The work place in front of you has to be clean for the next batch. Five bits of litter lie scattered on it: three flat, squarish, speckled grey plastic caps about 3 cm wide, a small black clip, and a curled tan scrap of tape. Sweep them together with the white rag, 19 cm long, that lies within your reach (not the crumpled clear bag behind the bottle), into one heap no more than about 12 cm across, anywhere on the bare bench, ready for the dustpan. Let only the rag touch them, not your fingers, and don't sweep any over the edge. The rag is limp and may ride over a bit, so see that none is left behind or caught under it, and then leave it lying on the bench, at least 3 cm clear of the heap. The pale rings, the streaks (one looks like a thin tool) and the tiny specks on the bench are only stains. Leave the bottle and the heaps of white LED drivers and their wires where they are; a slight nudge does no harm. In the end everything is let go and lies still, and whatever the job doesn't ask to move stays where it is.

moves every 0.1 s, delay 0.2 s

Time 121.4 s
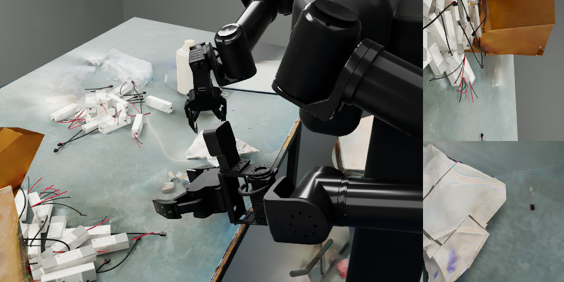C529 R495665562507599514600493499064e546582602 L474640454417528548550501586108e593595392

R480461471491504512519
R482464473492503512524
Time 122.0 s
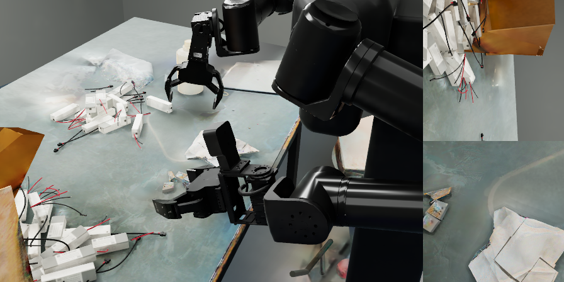C529 R485643546484599496598515491106e546582602 L474640454417528548550501586108e593595392

hold
hold
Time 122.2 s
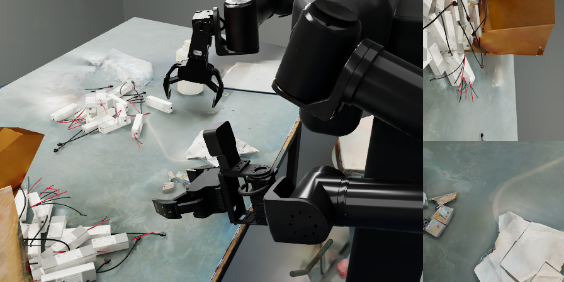C529 R484643546483598495598516490108e546583601 L474640454417528548550501586108e593595392

hold
hold
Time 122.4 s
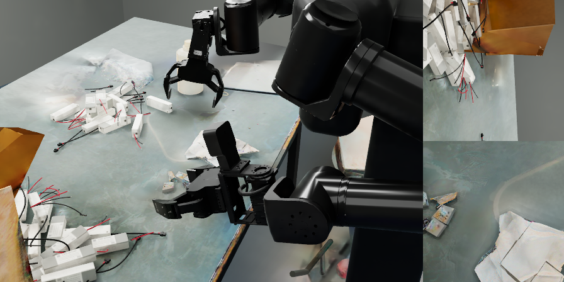C529 R484643545483598495598516490108e546583601 L474640454417528548550501586108e593595392

hold
hold
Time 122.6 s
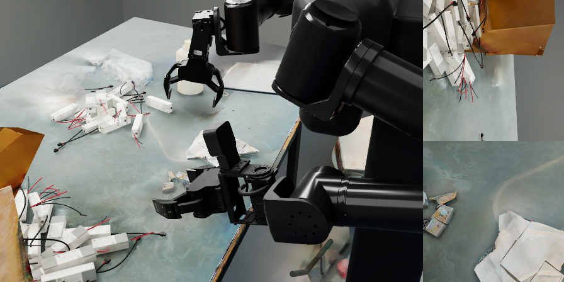C529 R485643546483598495598516490108e546583601 L474640454417528548550501586108e593595392

hold
hold
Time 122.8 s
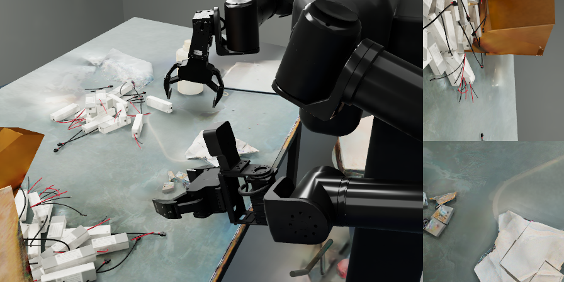C529 R485643546483598495598516490108e546583601 L474640454417528548550501586108e593595392

hold
hold
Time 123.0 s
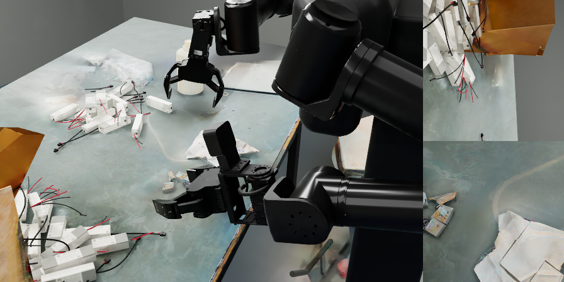C529 R485643546483598495598516490108e546583601 L474640454417528548550501586108e593595392

hold
hold
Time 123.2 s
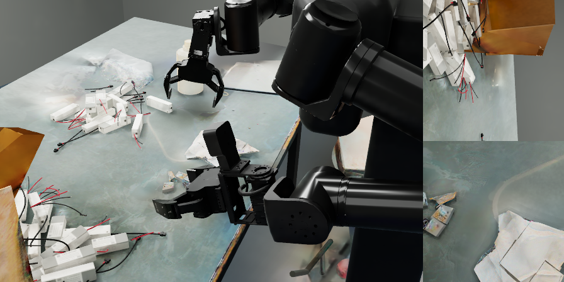C529 R485643546483598495598516490108e546583601 L474640454417528548550501586108e593595392

hold
hold
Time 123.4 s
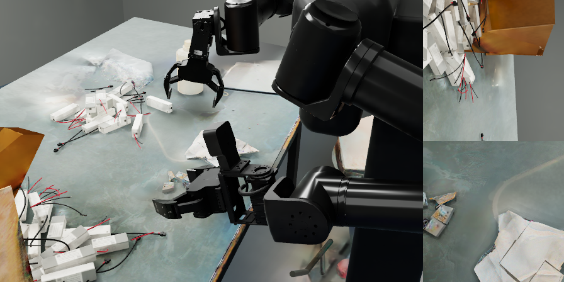C529 R485643546483598495598516490108e546583601 L474640454417528548550501586108e593595392

done
